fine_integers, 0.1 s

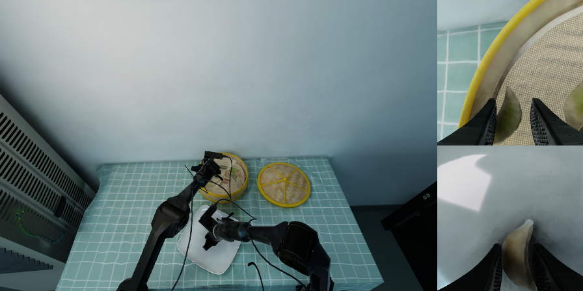R 228 45 25, 24 27 -93, 76 -65 0, 25. L 540 81 50, 50 22 -84, -4 -96 -28, 27. Camera -80 -1 950, 66 0 -75, -3 -100 -3
22819,4467,2524,-26817,-12280,-5007,2488,53953,8059,5009,-27765,1655,-7385,2749

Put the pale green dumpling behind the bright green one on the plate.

22818,4465,2529,-26822,-12280,-5003,2078,53899,7848,4419,-28604,1447,-7381,2664
